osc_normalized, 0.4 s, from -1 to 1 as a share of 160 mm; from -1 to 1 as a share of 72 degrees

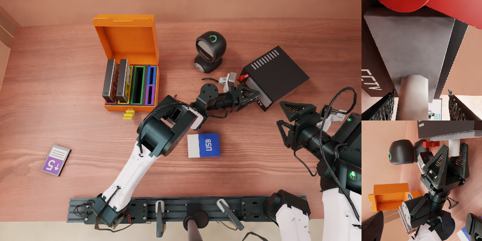R 257 -247 212, 78 37 -51, -46 -22 -86, 72. L 376 -224 71, 12 -99 2, -1 2 100, 50. Camera 58 28 787, 31 1 -95, -1 -100 -2

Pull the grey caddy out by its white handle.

[0.000, 0.000, 0.000, 0.000, 0.000, 0.000, -0.58, 0.001, -0.001, -0.002, 0.001, 0.002, 0.001, -0.11]
